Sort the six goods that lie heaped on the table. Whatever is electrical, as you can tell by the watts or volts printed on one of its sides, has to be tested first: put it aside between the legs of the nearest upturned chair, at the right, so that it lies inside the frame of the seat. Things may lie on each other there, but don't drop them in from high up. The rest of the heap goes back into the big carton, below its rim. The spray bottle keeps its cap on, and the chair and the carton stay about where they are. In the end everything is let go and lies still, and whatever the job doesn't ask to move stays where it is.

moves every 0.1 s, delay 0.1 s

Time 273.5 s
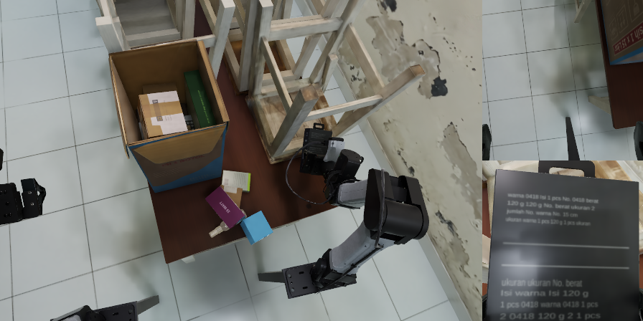C567 R595723353494560580600508502093 L411648289486589544598507517098

R495480546531479502500
R494481541528480502500
R493484535525482502500
R491487529522483502500
R491491526520485502500
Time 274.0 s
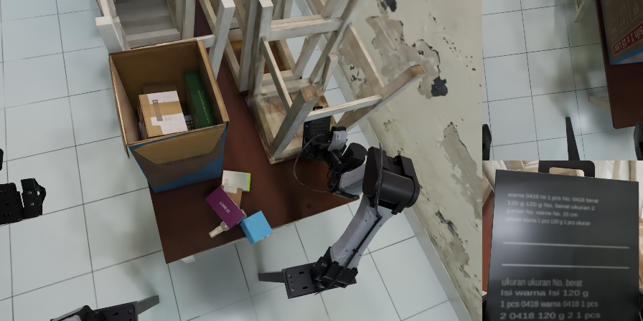C567 R597723370474536590596509524093 L411648289486589544598507517098

R491494523517486502500
R491497521515487503500
R491499521514487503500
R492502521512487504500
R491506521510488504500
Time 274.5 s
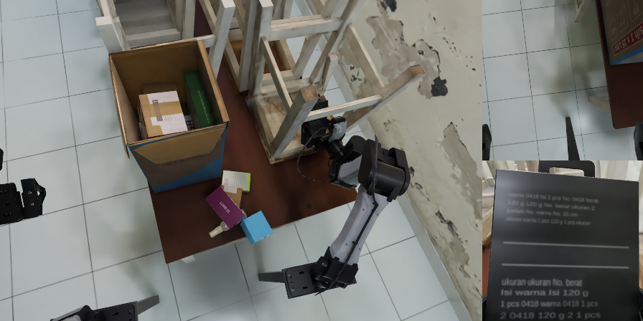C567 R597723381461522590592506538093 L411648289486589544598507517098

R490509520508489503500
R487514522506490501500
R484519524503491499500
R480526524498494497500
R475532523493496494500
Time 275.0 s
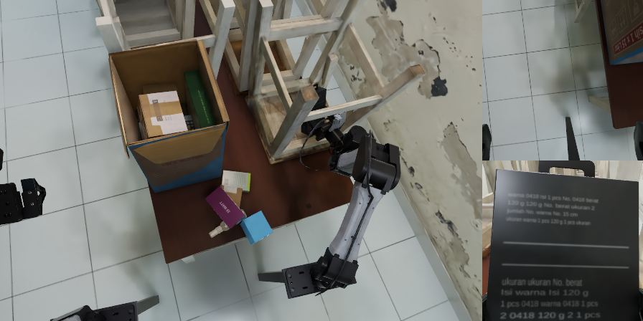C567 R597723394452512587588502548093 L411648289486589544598507517098

R468537518487499490500
R468540515484504487500
R471542512481508486500
R476536513481510485500
R481525516484510484500
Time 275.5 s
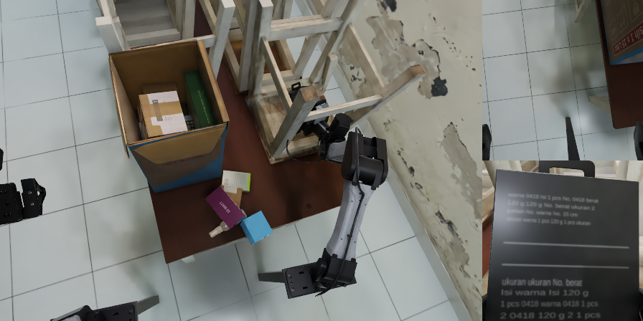C567 R586734401454532583588500548093 L411648289486589544598507517098

R484516517486510484500
R487511515488510485500
R489510513489509487500
R491507510491507489500
R493506508493506491500
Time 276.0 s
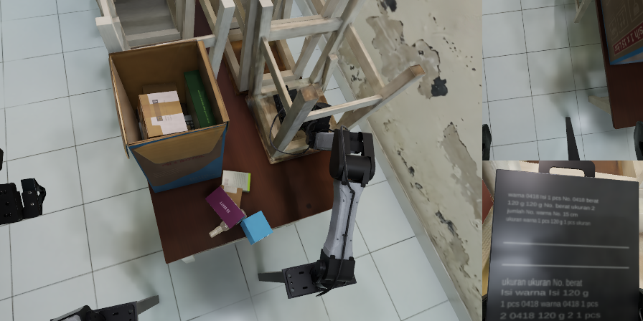C567 R580743406469556577591493541093 L411648289486589544598507517098

R495510504495505493500
R496515501496503495500
R496519501497502496500
R495523503497501497500
R494526504498500498500
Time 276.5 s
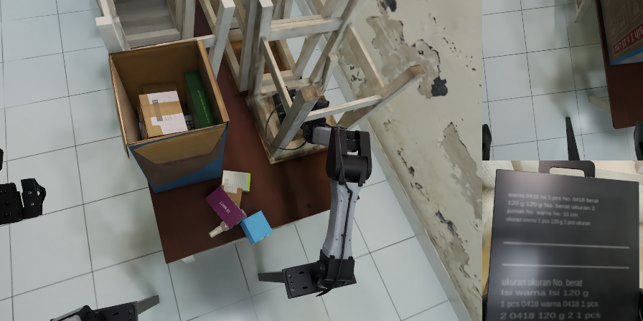C567 R580744407477563574592490537093 L411648289486589544598507517098

R492533501497500498500
R491536499497500498500
R490535500497500499500
R489530502
R488527504
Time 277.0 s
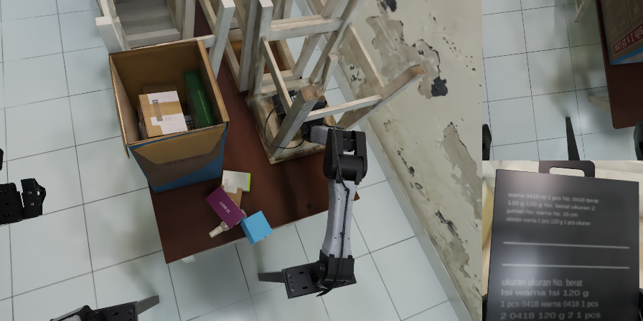C567 R580749409479565573592489537093 L411648289486589544598507517098

R489523502
R489523501499499499500
R489524500
R490525501
R490526501
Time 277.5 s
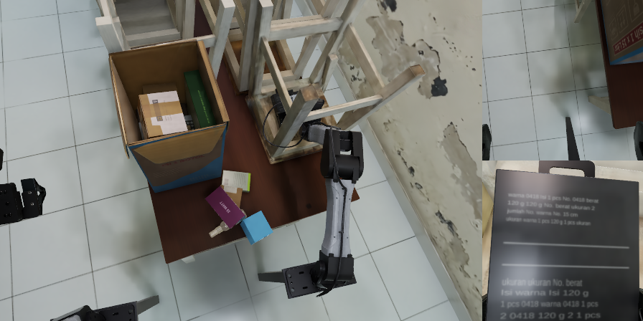C567 R580752412479565573592489537093 L411648289486589544598507517098

R489527500
R489525500
R490524498
R490524495
R490524494
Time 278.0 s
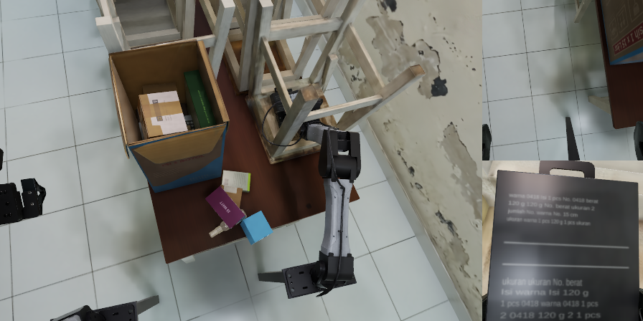C567 R579753414479565573592488537093 L411648289486589544598507517098

R491523494
R491523494
R491522494
R493520493
R494518492496500500500
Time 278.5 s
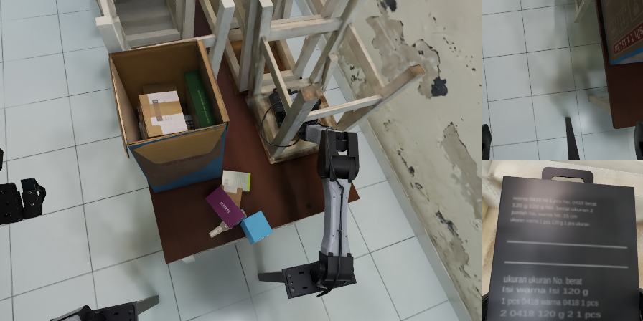C567 R578754414479564574592487537093 L411648289486589544598507517098

R497515492496501500500
R499513492496501500500
R498513492496500501500
R498512492496500501500
R498512492496500500500
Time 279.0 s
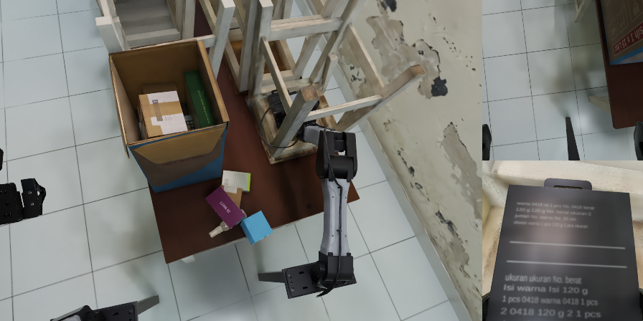C567 R577755414479564574592487537092 L411648289486589544598507517098

R498512492496500500500
R499512492496500500500
R498512492496500500500
R498512492496500500500
R499512492496500500500
R499512492496500500500
R499509490496500500500
R500507488497500500500
R501508485496500500500
R502508482495500500500
R503508482494500500500
R503511482492500500500
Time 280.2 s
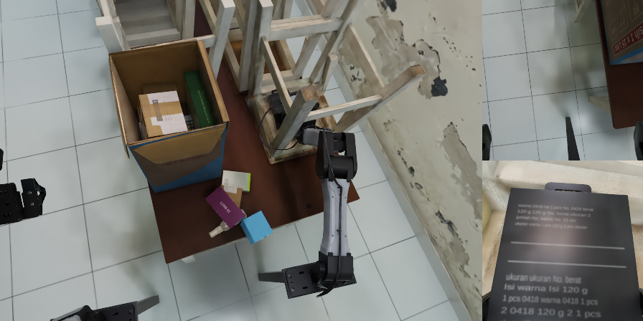C567 R577755414479560577592486536092 L411648289486589544598507517098

R503514482490499499500
R503514483490499499500
R503514483490499499500
R504514483490500499500
R504514483490500499500
R504514483490500499500
R503513484490499499500
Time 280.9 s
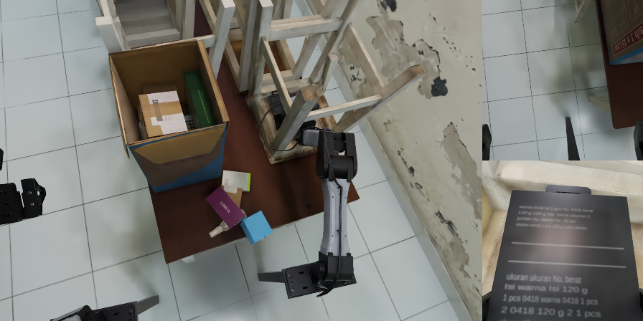C567 R577756413479561576592487536092 L411648289486589544598507517098

R504505490494499498500
R504504491494499498500
R504504491494499498500
R504504493495499499500
R504504495496500499500
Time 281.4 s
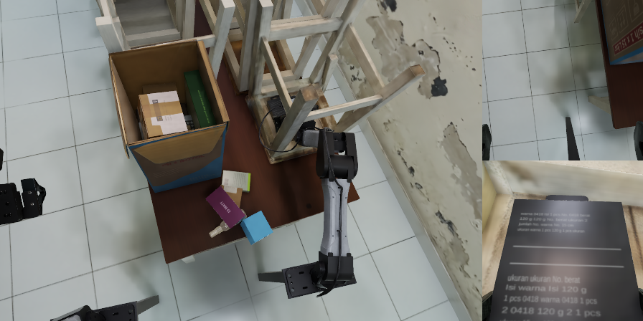C567 R577758411479564574592488537092 L411648289486589544598507517098

R503504496
R503503497
R503503497
R502503498
R501503498
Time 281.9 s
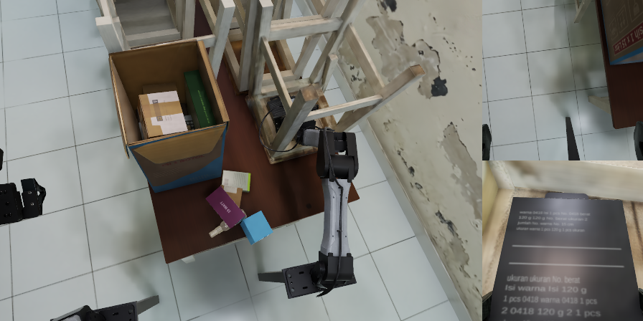C567 R577758410479566572592488538092 L411648289486589544598507517098

R501503498
R501503498
R500503498
R501503498
R501502499
R500502499
R500503499
R500502499
R500502499
R500503499500500500514
R501503499500500500507
R500500501
R500482518509501502500
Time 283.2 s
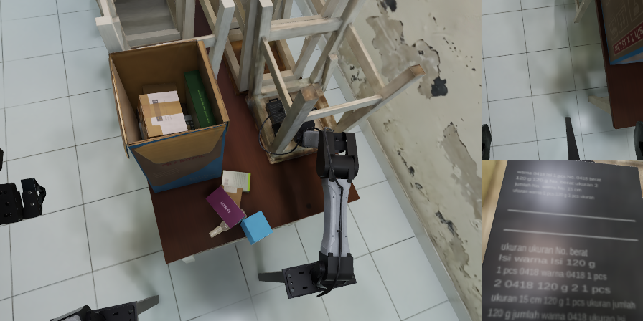C567 R577763405479572566591491539097 L411648289486589544598507517098

R500482519510501501500
R500483518509501501500
R499472523513500502500
R497461527516500504500
R496454530519500505500
R494448532521499506500
R494443534523499507500
R494440533524499507500
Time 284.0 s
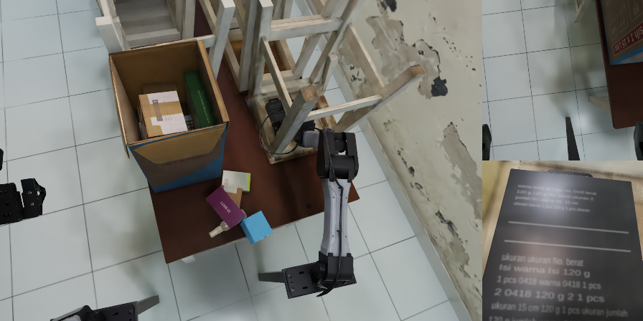C567 R576761407478569569591490539097 L411648289486589544598507517098

R496436534525499508500
R498432534526498509500
R500432531527497510500
R503431530527496510500
R509422528529496508500
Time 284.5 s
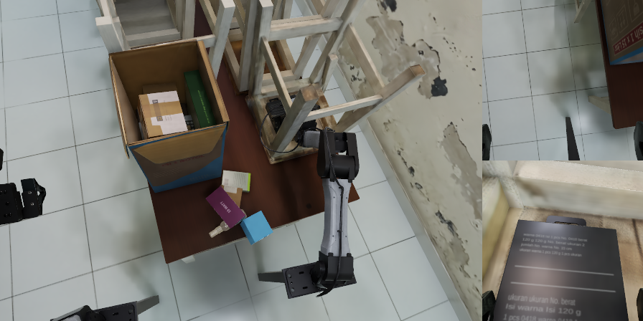C567 R575754412472558577591491540097 L411648289486589544598507517098

R508430523525497506500
R510423521525497505500
R505428519522497505500
R502430519521497504500
R508427511521498503500
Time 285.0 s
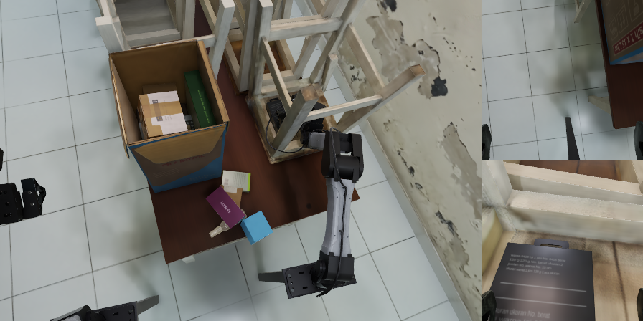C567 R579749414469548582591491540097 L411648289486589544598507517098

R507429511520498503500
R514427505520498503500
R512426511521498502500
R507429513520498502500
R511429508520499501500
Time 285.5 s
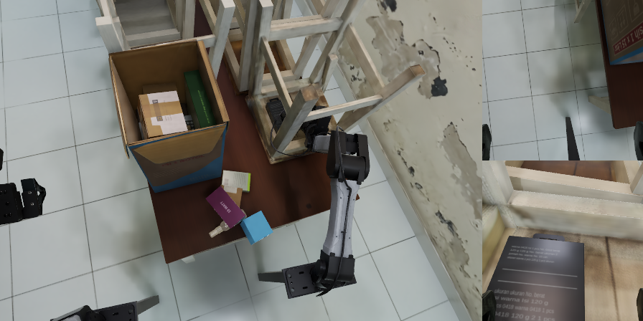C567 R582747410467547582591492541097 L411648289486589544598507517098

R515431498519499500500
R524431488518499500500
R522430499520499499500
R523430498520499498500
R513433505521498498500
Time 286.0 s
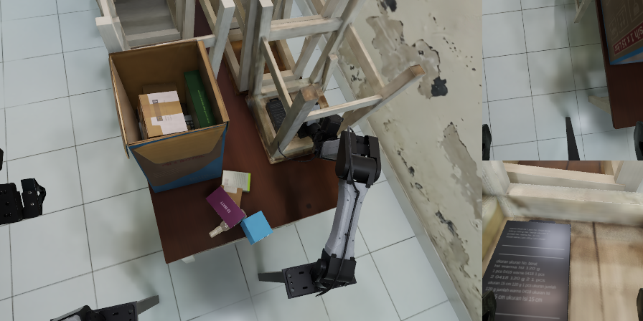C567 R590744402468546583592494538097 L411648289486589544598507517098

R513437495518497497500
R518437490518498497500
R517438492517498497500
R519436490517498496500
R517436487517496495500
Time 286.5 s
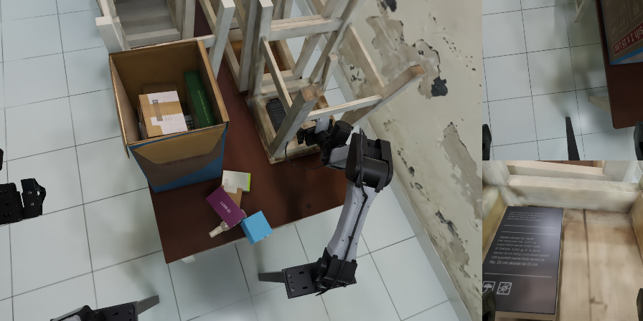C567 R596742393469547583593495537097 L411648289486589544598507517098

R511439489516496496500
R509443487515495495500
R506447482513494495500
R503450483512493495500
R500453481510492495500
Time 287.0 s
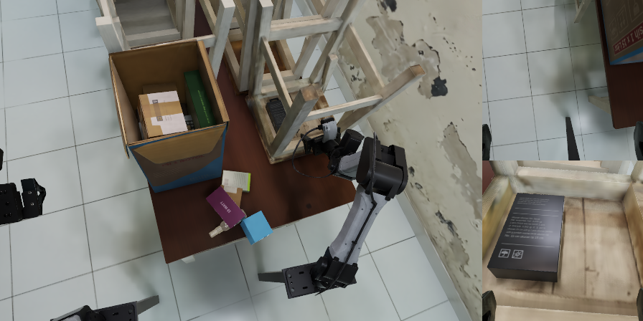C567 R599738380468549581592494539097 L411648289486589544598507517098

R495458477506491495500
R491464472503490496500
R487469470502491496500
R484474470501492495500
R482477470500493495500
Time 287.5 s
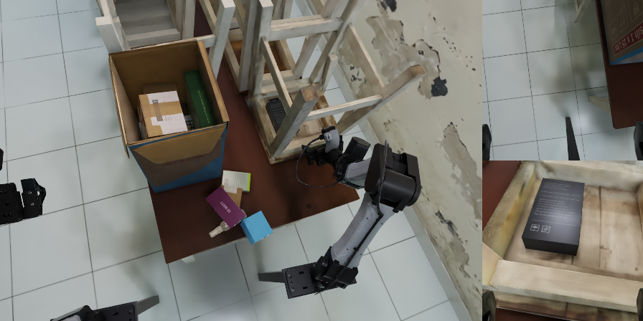C567 R597734367464556575588494547097 L411648289486589544598507517098

R478477474502495493500
R475475477504498490500
R479475488506499491500
R477474493508500491500
R477472497510501491500
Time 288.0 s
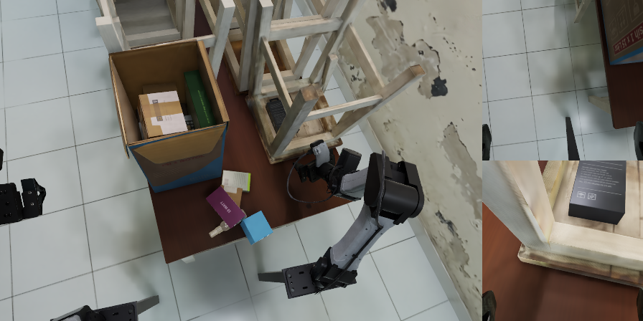C567 R587736352464565566585495552097 L411648289486589544598507517098

R472471494511502491500
R469468496513501493500
R471465498515502495500
R471464499516503496500
R480464506516504498500
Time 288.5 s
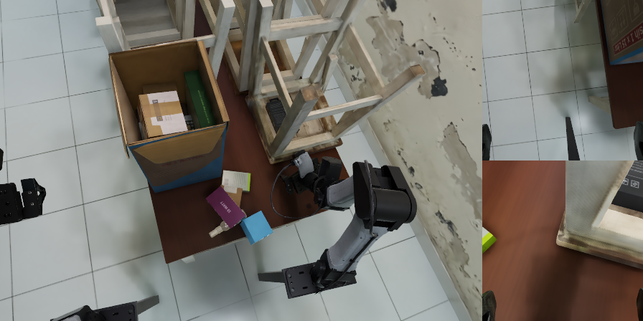C567 R574737340468572562582489556097 L411648289486589544598507517098

R479464507516504499500
R477465504516504500500
R468465498515502501500
R475466503515502502500
R476465505515503503500
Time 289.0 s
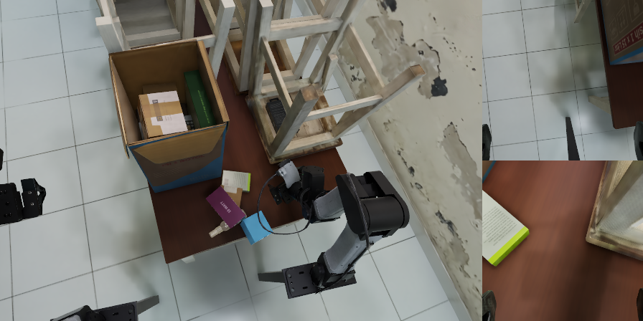C567 R562736331469573561579484559097 L411648289486589544598507517098

R474465503515504503500
R466466496515502504500
R473467501515503505500
R476468502514505506500
R472467501514505506500
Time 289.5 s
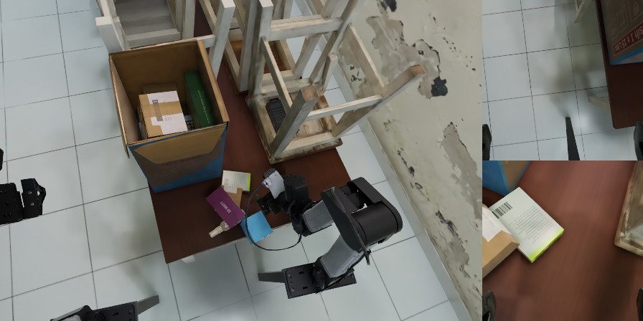C567 R553735323470574560576481562097 L411648289486589544598507517098

R463466495514503507500
R471467500513503508500
R474470499512505508500
R472473496511505508500
R463475488510503508500
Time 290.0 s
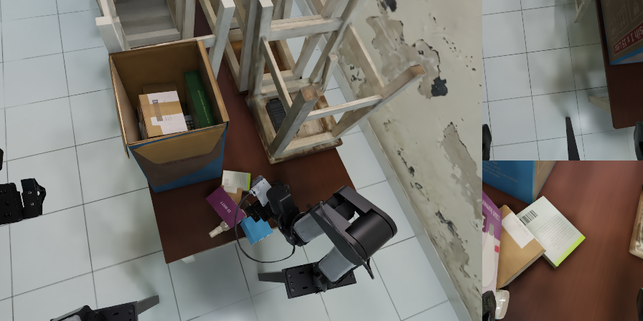C567 R543733318469572562574477564097 L411648289486589544598507517098

R472475494509504508500
R474478496508506508500
R469479496508505509500
R459479491508503509500
R458484491507503510500
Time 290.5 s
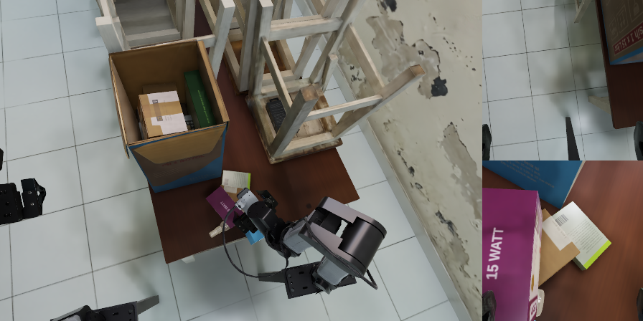C567 R531733308467571562569473567097 L411648289486589544598507517098

R466490494506505509500
R474493497505506508500
R480489502505506508500
R480489505505506509500
R482491506505505510500
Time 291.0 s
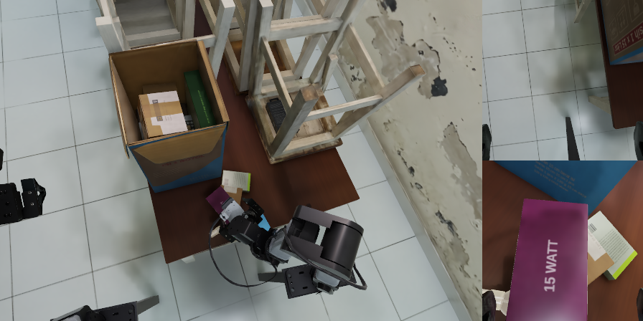C567 R522735302466570563568472568097 L411648289486589544598507517098

R482493505504504509500
R481490506505503511500
R478482508506503513500
R479482509506503513500
R480483510506503513500
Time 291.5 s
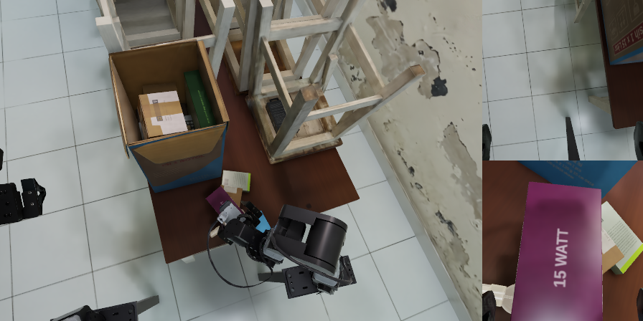C567 R522740301469572562567470568097 L411648289486589544598507517098

R481486510506504512500
R481486510506504512500
R481482511506503513500
R480479510506503514500
R480478510506503514500
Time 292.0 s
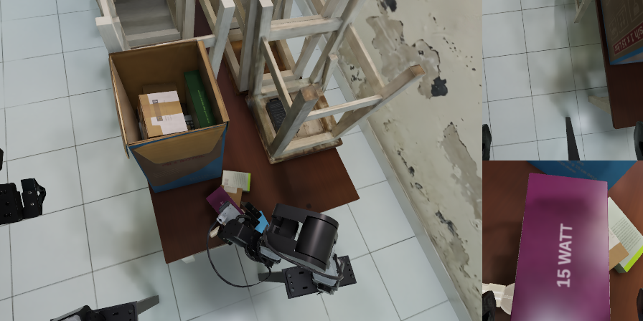C567 R522743301470573562567470568097 L411648289486589544598507517098

R481479510506503513500
R482479509506503512500
R482479509506503512500
R483481509505503512500
R485483507504502510500
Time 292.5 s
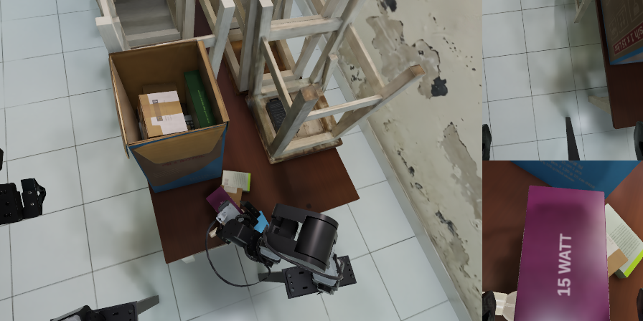C567 R520741302468570563569471566097 L411648289486589544598507517098

R489486506503501508500
R493490503502500505500
R495493502502500503500
R498495501
R499496500
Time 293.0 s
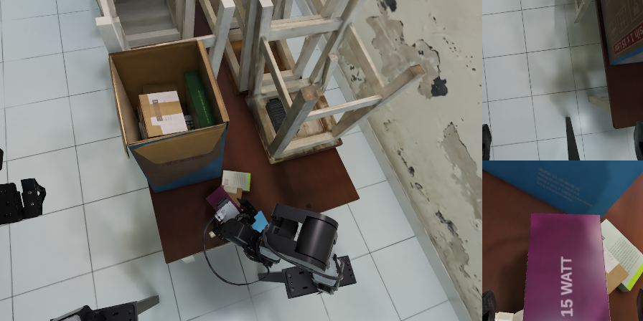C567 R517738303464566566572474565097 L411648289486589544598507517098

R499497500
hold
hold
R502502499
R502502499
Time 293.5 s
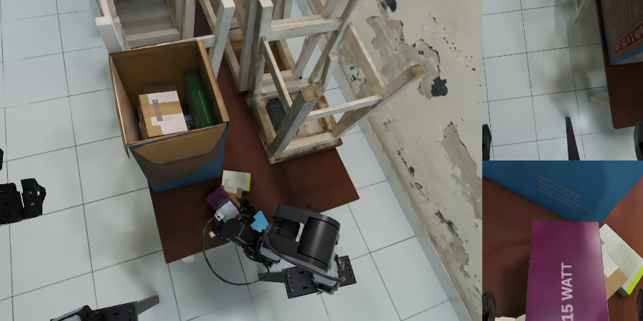C567 R517737303463565567572475564097 L411648289486589544598507517098

R502502499
R502502499
R502502499
R502502499
R502502499
R501503501500500500500
R499504502501500502500
R500510503
R502516504
R505524505
R504524506
R502522508
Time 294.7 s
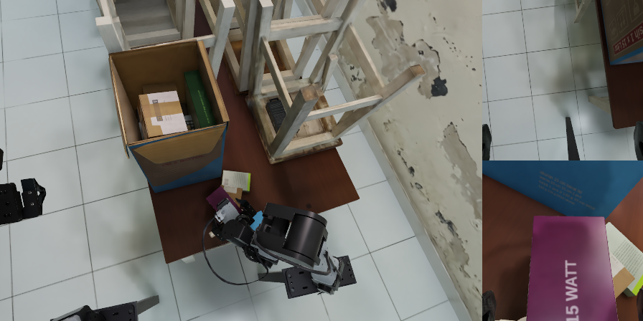C567 R516740303462564567573475564097 L411648289486589544598507517098

R499519509
R496516508
R497515506
R499515505499498500500
R501514504
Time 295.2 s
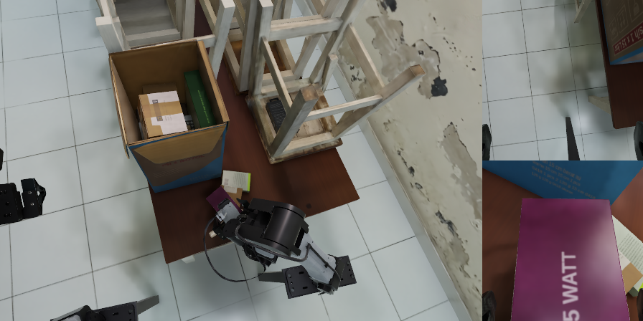C567 R518747306464563568573475563097 L411648289486589544598507517098

R500511503
R501510501
R501509500
R501509500
R501509500498498499495
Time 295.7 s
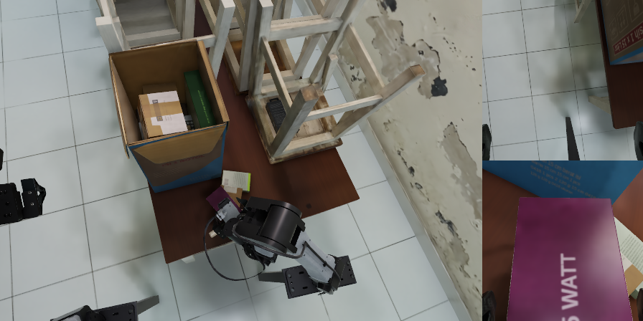C567 R518748306463563568574475563097 L411648289486589544598507517098

R502510500498498498495
R502508500498499499490
R500504500499499499490
R499501500500499500490
R499500500500500500490
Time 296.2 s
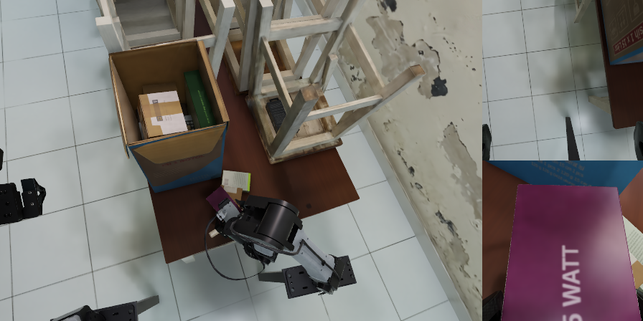C567 R518750306463565567572475564083 L411648289486589544598507517098

R500501500500500500490
R501501500500501500490
R501501500500501500490
R501500500500501500490
R501500500500500500490
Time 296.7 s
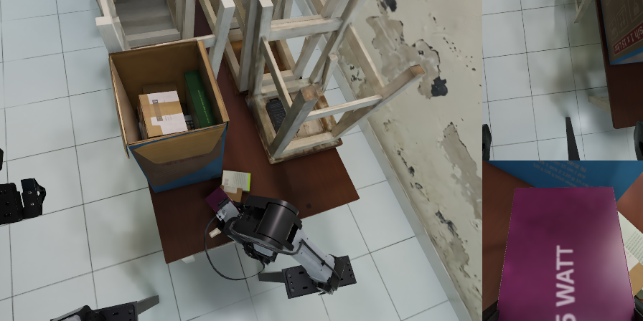C567 R518750306463564567572475565067 L411648289486589544598507517098

R501500500500500500490
R501500500500500500495
R501500500500500500495
R500494502499500499495
R499489504499500498505
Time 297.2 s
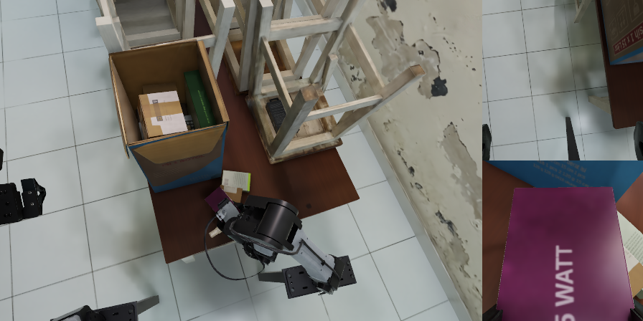C567 R518750306463564567572475565064 L411648289486589544598507517098

R495477508
R491465512
R487460513501500500500
R487464511
R494480505
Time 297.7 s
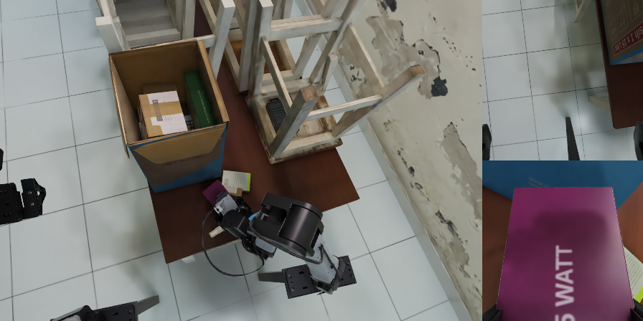C567 R515740310462563568573476563064 L411648289486589544598507517098

R499491501498499497500
R501496500
R499494501
R497491502
R495490502
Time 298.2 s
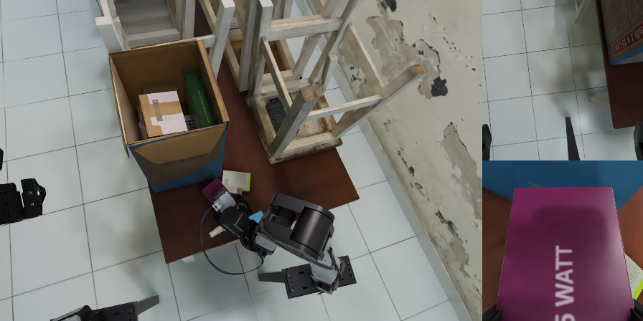C567 R515739311464566566573475564064 L411648289486589544598507517098

R495490502
R495493502
R497496501
hold
hold
